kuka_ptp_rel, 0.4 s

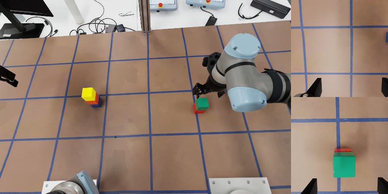R joints 87 -93 119 -118 -90 -3, 442 -263 164, 0 0 -100, 0 -100 0, 88. L joints -56 -84 -97 -88 90 34, 447 513 330, 0 1 -100, 1 -100 -1, 88. Camera 156 -21 808, 42 4 -91, -2 -100 -6

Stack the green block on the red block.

R: PTP_REL {A1 0.10, A2 0.06, A3 -0.01, A4 -0.05, A5 0.00, A6 0.10}
R: GRIP(88.4)
